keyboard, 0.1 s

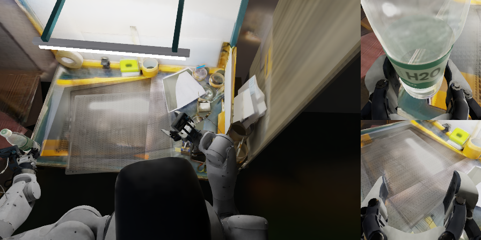R -53 932 409, -81 20 55, 56 -1 83, 83. L -711 1077 360, -31 21 93, 95 0 32, 65. Camera 1160, 0 91 41, 100 0 0

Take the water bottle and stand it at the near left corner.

L> f1 x16
